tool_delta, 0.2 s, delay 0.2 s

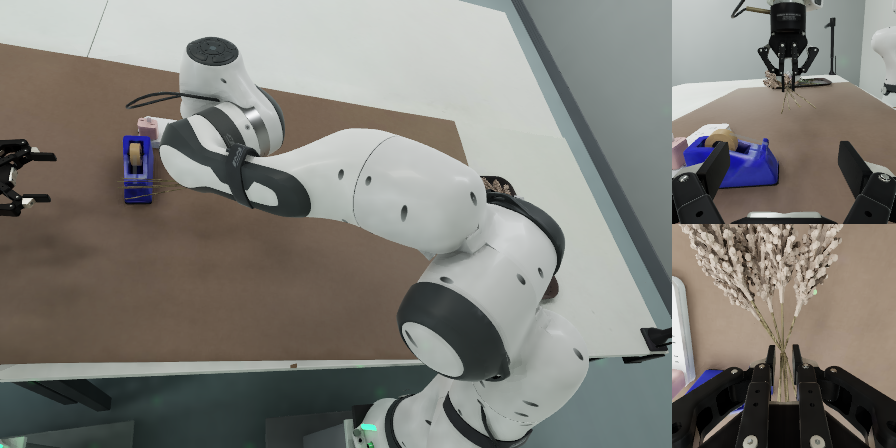R -80 721 507, -3 100 6, 21 7 -98, 20. L -349 725 465, 98 0 19, 19 8 -98, 88. Camera 851, 23 82 52, 96 -27 0

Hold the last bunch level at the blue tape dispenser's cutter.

R417489498499502506481 L500500500500500500499
